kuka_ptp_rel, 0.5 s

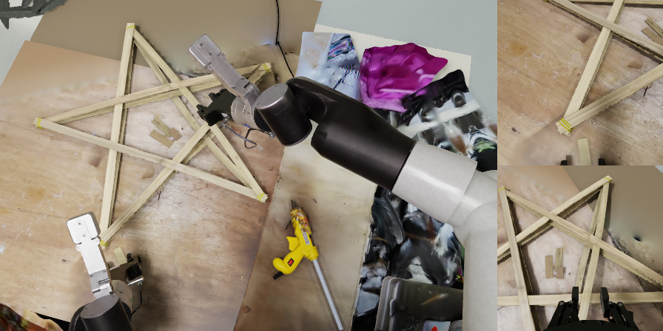R joints 71 31 -81 -72 83 37 -13, 632 -68 144, 61 37 -70, 52 -86 0, 28. L joints 6 13 18 -115 -58 58 59, 395 188 34, 56 6 -83, 10 -99 0, 40. Camera 169 -12 987, 35 -10 -93, -28 -96 0

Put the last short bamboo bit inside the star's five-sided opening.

R: GRIP(28.1)
L: PTP_REL {A1 -0.97, A2 0.07, A3 0.03, A4 1.75, A5 0.49, A6 -0.62, A7 -1.42}
L: GRIP(33.6)
